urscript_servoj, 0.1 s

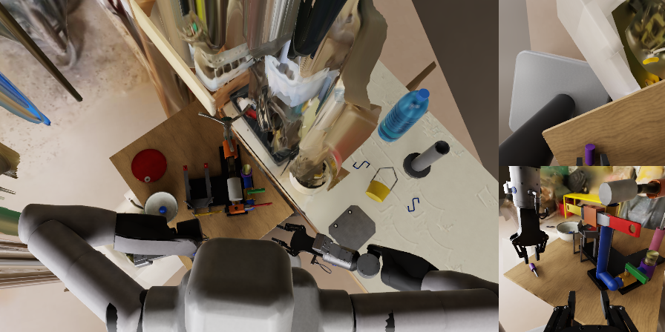R joints 31 83 -101 -119 31 -36 2, 202 -87 71, 34 91 -26, 94 -35 0, 31. L joints -70 54 114 -134 93 -67 -26, 134 148 -13, -12 -6 -99, 96 25 -14, 23. Camera 46 10 1223, 30 -1 -95, 3 -100 1
servoj([0.5435, 1.4531, -1.7597, -2.0798, 0.5341, -0.6274, 0.0400]) # right
rq_move(142) # right
servoj([-1.2180, 0.9441, 1.9857, -2.3326, 1.6221, -1.1657, -0.4547]) # left
rq_move(172) # left

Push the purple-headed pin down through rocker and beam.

rq_move(141) # right
servoj([-1.2342, 0.9054, 2.0428, -2.2987, 1.6410, -1.1219, -0.4382]) # left
rq_move(169) # left
